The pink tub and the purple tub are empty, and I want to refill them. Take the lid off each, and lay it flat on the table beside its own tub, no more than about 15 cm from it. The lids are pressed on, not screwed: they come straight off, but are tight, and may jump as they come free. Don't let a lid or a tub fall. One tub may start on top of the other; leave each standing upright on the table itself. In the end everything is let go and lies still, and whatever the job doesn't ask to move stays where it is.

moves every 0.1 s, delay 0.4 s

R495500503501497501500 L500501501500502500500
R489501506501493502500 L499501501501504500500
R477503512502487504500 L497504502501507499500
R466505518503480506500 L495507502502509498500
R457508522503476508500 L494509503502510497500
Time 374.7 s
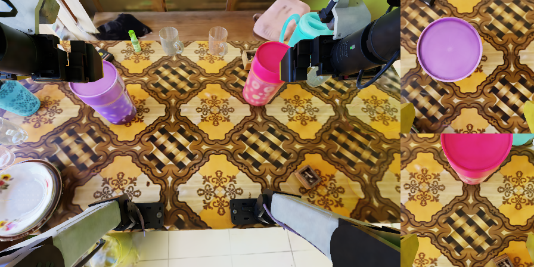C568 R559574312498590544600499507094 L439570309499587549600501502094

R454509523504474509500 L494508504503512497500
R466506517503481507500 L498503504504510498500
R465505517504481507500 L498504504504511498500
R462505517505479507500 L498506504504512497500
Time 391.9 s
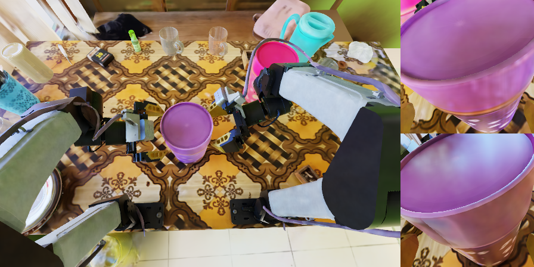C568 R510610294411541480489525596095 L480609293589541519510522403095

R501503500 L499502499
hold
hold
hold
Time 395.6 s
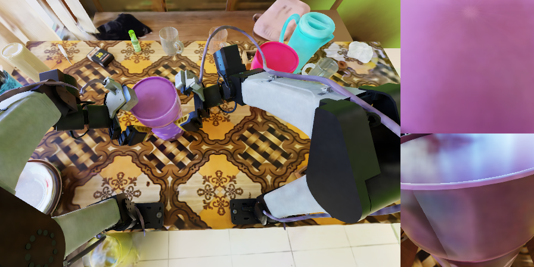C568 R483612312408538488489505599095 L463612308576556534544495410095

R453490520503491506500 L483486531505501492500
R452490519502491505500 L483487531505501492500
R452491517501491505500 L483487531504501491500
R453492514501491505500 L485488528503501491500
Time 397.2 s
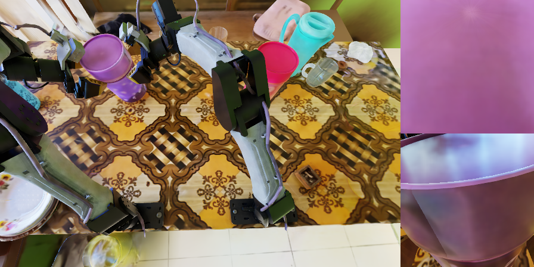C568 R445611349409537481480502598095 L425611342572556542552498414095

R514507507501498503500 L484506492501499498500
R518492508500498508500 L483492489500494497500
R518477508498496513500 L482477488500489497500
R514468506499496515500 L492466489501489498500
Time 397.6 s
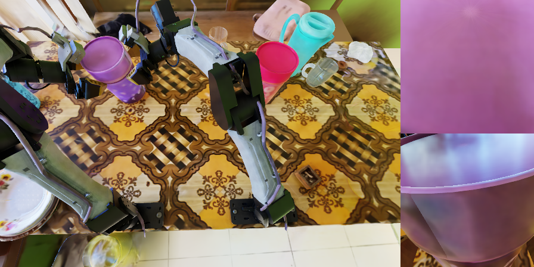C568 R445613350409538480480503598095 L425613343572555542552498414095

R508458504501495516500 L501456489503489500500
R502464501503496513500 L504466494503493500500
R499470499503496510500 L503481498502496499500
R498476498504497507500 L500497501501498497500
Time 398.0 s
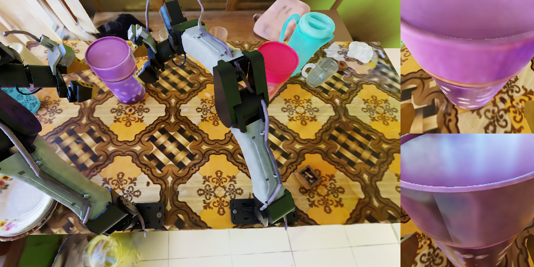C568 R450613352408534479480506598095 L418611340569555546557497418095

R498481498504498506500 L500502502500499497500
R498482499505498505500 L500502502
R498483499505498505500 L500502502
R498484499505498504500 L501502502
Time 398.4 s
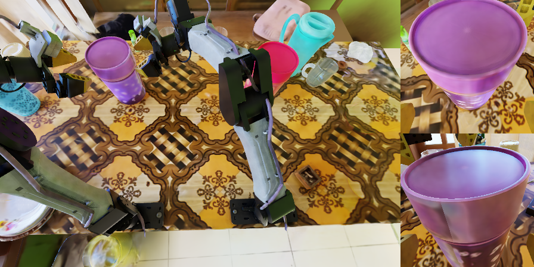C568 R452608353406526478479507597095 L419601337564556552563500422095

R498487500504499503500 L501502502
R499491500503499502500 L501503501
R499495500 L500503501
R499498500 L500503500
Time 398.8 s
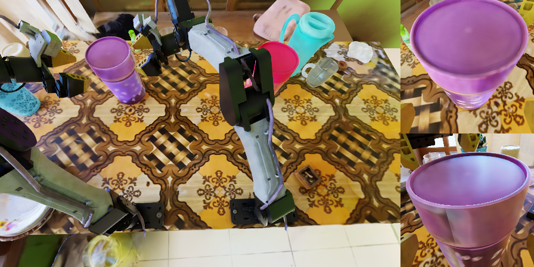C568 R452606353406523477477505597095 L419600337564556553563500423095

hold
hold
hold
R500502500
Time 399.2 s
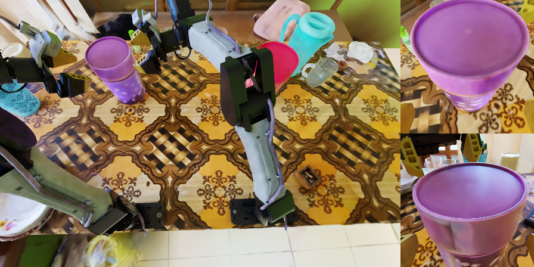C568 R452603353405522477476502597095 L419601337565554553564499423095

R500503500
R500503500
R500504499
R500504499
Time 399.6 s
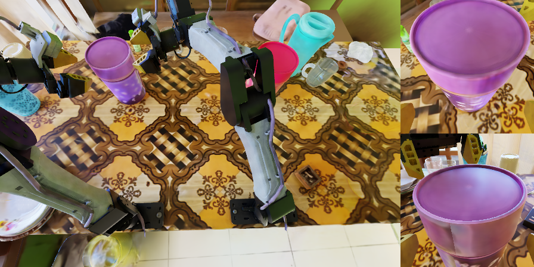C568 R452603353405522477476501597095 L419601337566554553564498423095

R500503500
R491504499499501500500 L507504510499499502500
R482504498499501501500 L515508519497498504500
R478506495 L522506521498499504500
R479508492498500500500 L528500520499501504500
R483507490498498500500 L523492513502502503500
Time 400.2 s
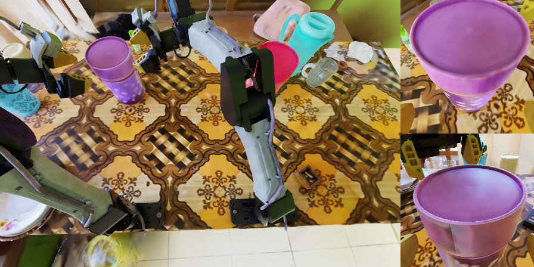C568 R452602353405522477476501597095 L419601337565554553564498423095

R485504487498497501500 L518486507504502502500
R484504483497496500500 L519485506504503501500
R483505480497495500500 L521484505504504499500
R484498480496495499500 L521477504503504499500
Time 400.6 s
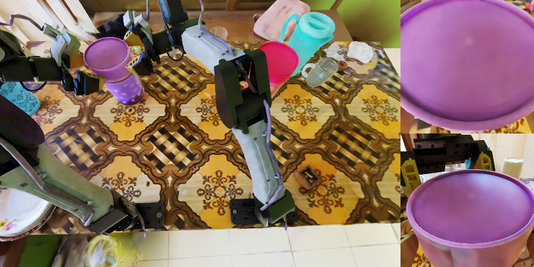C568 R446603351405520475475500597095 L426606342567555550563494423095

R485492480495495499500 L522471502502504498500
R487479482495496499500 L520457502502504499500
R488467484495496498500 L518445502502504500500
R488462484496496499500 L517441503503503500500
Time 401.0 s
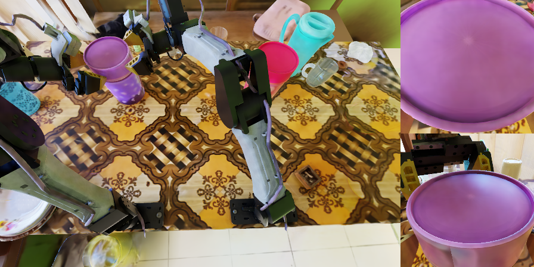C568 R446603352405520476475499597095 L426606342566555551564494424095

R489466484497496499500 L516445503504503500500
R491491477495496496500 L516462494504502500500
R493508471494495494500 L516472488505501501500
R495518460494494491500 L517480475505500501500
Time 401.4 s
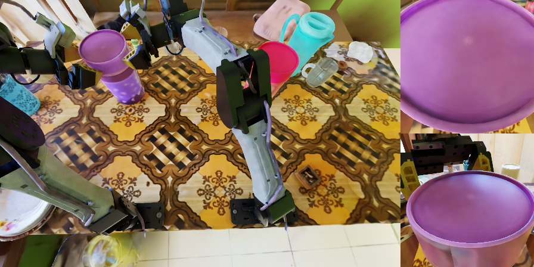C568 R446594352405519476475498597095 L426598343566556551564494423095

R497517450497493490500 L518480464506499501500
R497514448499493490500 L518477463507499502500
R498512448500493490500 L518477463508499502500
R499515450500493490500 L518480463508499502500
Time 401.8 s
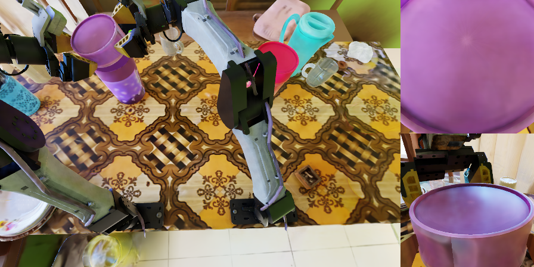C568 R447585349405520476475496597095 L427592340566556550564493424095

R499519449499494489500 L519484460507499501500
R498520460498495490500 L516485473507501501500
R498518460498495490500 L516484472507501501500
R499518457499495490500 L516485469507500501500
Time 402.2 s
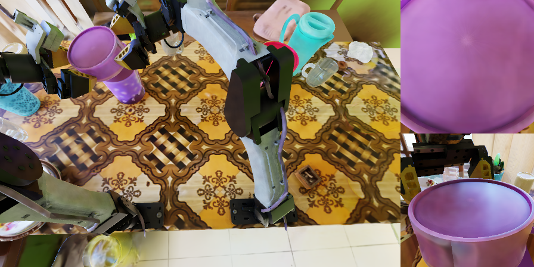C568 R449583337408526472470497595095 L430590327563557553568493427095

R500519453498495489500 L517487464506499501500
R499522457499495491500 L515492469507499502500
R497527463500495493500 L512500477508500503500
R495543474498496495500 L509516488507501502500
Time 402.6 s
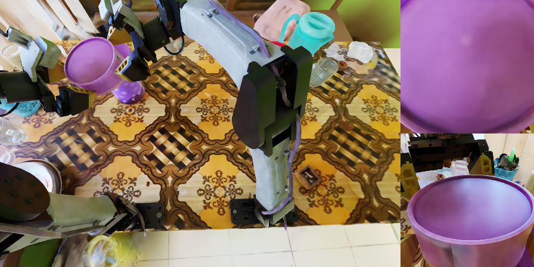C568 R450583327411532469466496594095 L432590316560557556571494430095

R493552483498497496500 L506526498508502502500
R491552489498497498500 L504527505508502503500
R490552490499497499500 L502527507509502504500
R490553491 L501527509509502505500
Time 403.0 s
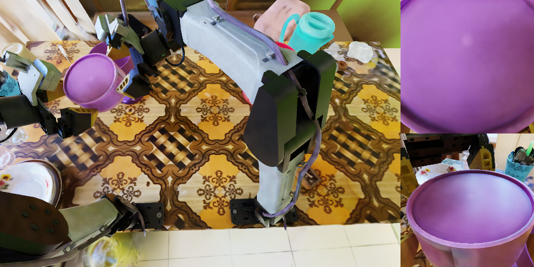C568 R452586317413538467463495593095 L434593305557557559574496433095

R490556491498497499500 L501530509509502504500
R490559493497497499500 L500532512508502503500
R490563495496498498500 L499534514508503502500
R491565496496498498500 L500534516507503502500
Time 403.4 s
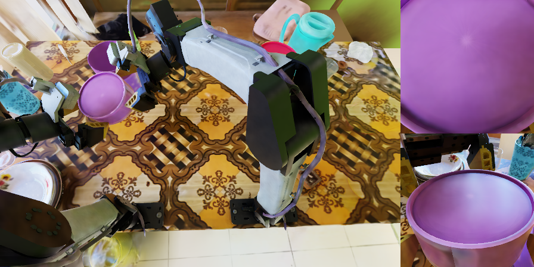C568 R453599315414540467462495592095 L435606304557557560574496433095

R492565497496498498500 L501534516507503502500
R493564498496498498500 L503533517507503502500
R494562497495498497500 L504530516507503501500
R496561494494498497500 L507529512505504500500
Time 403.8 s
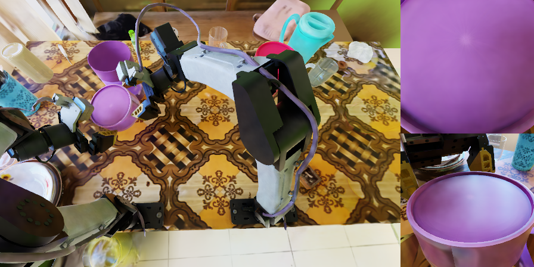C568 R452612316414540467462494592095 L434620304556557560575497434095

R497561491493499497500 L510528509504504499500
R500554491493499496500 L511521505503504499500
R503547491493500495500 L511514502502504499500
R511538496494501494500 L507504496501505499500
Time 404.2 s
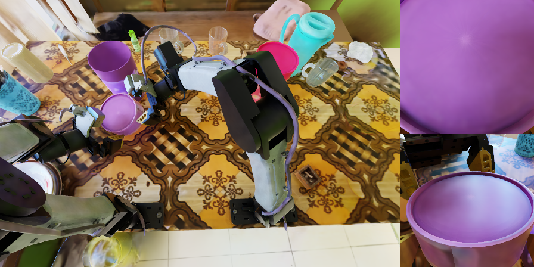C568 R451625318415540467461494592095 L433633307555557561575498434095

R518532500495502493500 L503501489500505499500
R528519502495503491500 L498487479497504498500
R536507503495505490500 L494474472493503497500
R539485504496507488500 L489452475493502501500
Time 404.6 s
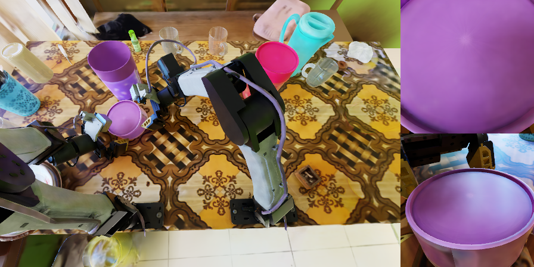C568 R451635319415541466462497592095 L433642307555558561575498434095

R538462503498508488500 L489438478493503504500
R528446501501507491500 L489435484494503508500
R522444501503506493500 L489439487494503508500
R514469501501504494500 L496463488494503505500
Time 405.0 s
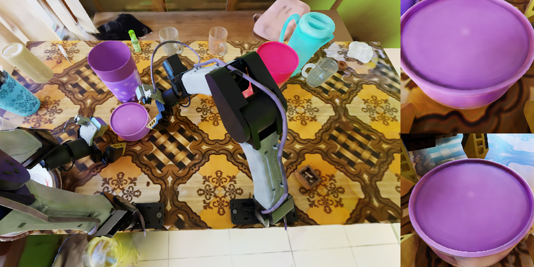C568 R455637319416543466462500593095 L432641302557557559574494433095

R510492500498503494500 L502482489494502502500
R508510499496502494500 L506496489494502500500
R508514499496502495500 L504498492495502502500
R506512501497502496500 L502498493496502503500
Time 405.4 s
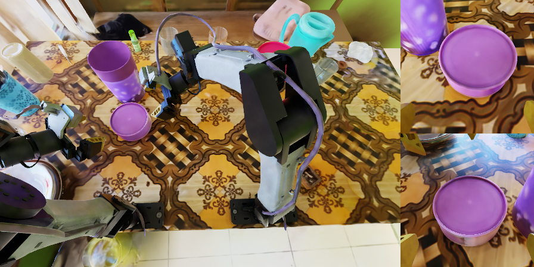C568 R464618321417549474469498595095 L424619301552562559575501434095

R506512501497502496500 L501498494497502503500
R505511501498502497500 L500497496498502503500
R504510500498501498500 L499497498499501503500
R502509499 L498498500
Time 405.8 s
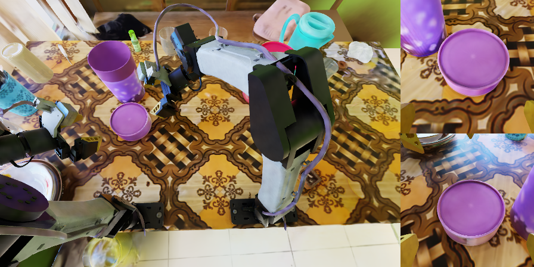C568 R465615321418551475470499595095 L425617299553563557574498433095

R501507499 L499498501
R500505500
R500505500
R500503500
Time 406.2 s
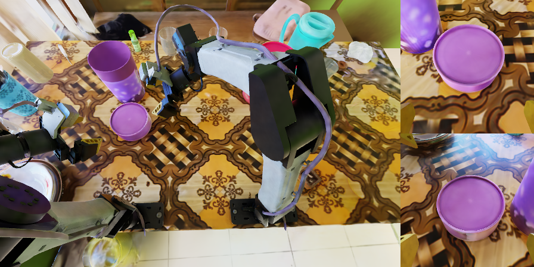C568 R466616321418552475471500596095 L425617298552565555573498432095

hold
hold
hold
R506499499498501499500 L508497503499501497500
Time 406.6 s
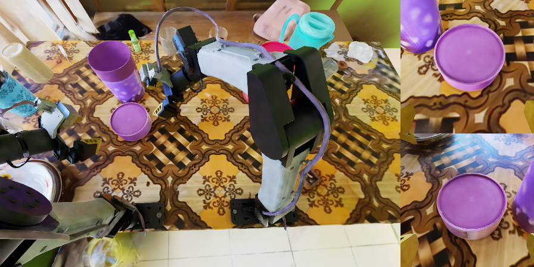C568 R466618321419552475471501596095 L425616298552566555573499432095

R511498499497501497500 L516494505498503495500
R522493501496503496500 L529490508497506492500
R529488503496505495500 L538487509496508491500
R532483505498505496500 L542485509495509489500
R535475507500506497500 L542484510495509489500
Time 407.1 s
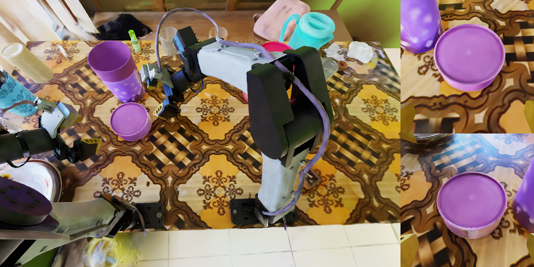C568 R467618321419553475472502596095 L426616298552566554573498432095

R536467508503506498500 L541484510495509489500
R538462510505507498500 L541485510495509490500
R526466507505505499500 L530489507496505491500
R526467507506505499500 L526490507496504492500
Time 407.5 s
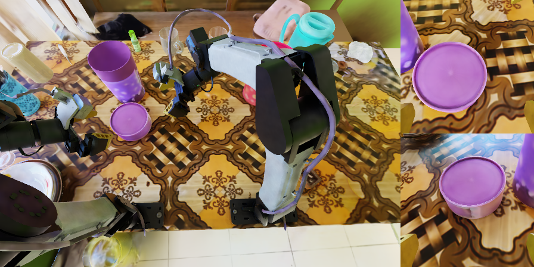C568 R474620323420555475477510597095 L435614300560566546565492425095

R529468508506505499500 L526491508496505492500
R535465510507507499500 L530490511496507492500
R528467509507506500500 L525492509497505492500
R528467507508506499500 L523495509496504493500
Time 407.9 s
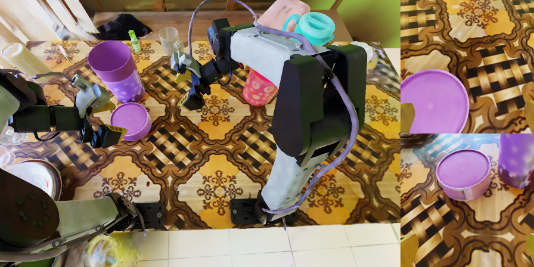C568 R487614327420557483487511599095 L448610303569564533554485417095

R530467506508506499500 L523496509496505493500
R535466507508507499500 L526495513496507493500
R528469506508505499500 L521496511496505493500
R529469504508506499500 L521497511496504494500
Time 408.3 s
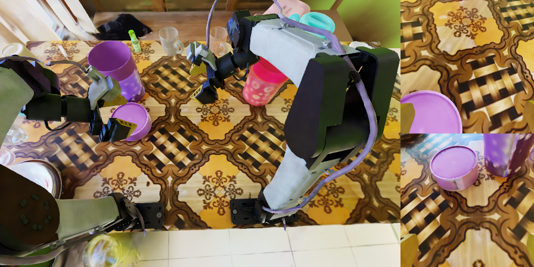C568 R498609331419559491496509599095 L456607306573563526547482413095

R531469502508506498500 L523497511496504494500
R536467502509507498500 L526497514496506494500
R529470502508506498500 L521498512497504494500
R530471501509506498500 L520500514498504495500
